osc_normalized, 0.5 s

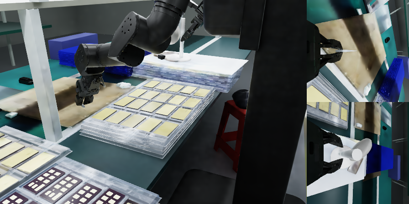R 315 -574 232, 59 3 -80, 4 -100 -1, 50. L 524 125 49, 55 -35 -76, -54 -84 -1, 10. Camera -225 979 516, 40 -83 -39, -90 -43 0

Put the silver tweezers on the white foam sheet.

[-0.157, 0.695, -0.009, -0.042, -0.159, 0.505, -0.05, -0.345, -0.374, 0.313, -0.027, -0.385, -0.687, 1.00]
